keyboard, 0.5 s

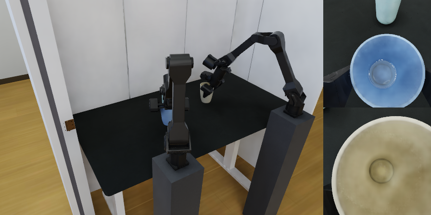R 264 716 1266, -30 93 21, 59 1 81, 69. L 31 682 1047, -5 77 63, 100 1 7, 72. Camera 799, 0 54 84, 100 0 0

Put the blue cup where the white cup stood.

R> f1 x6 L> d7 f2 s13 e1 x7
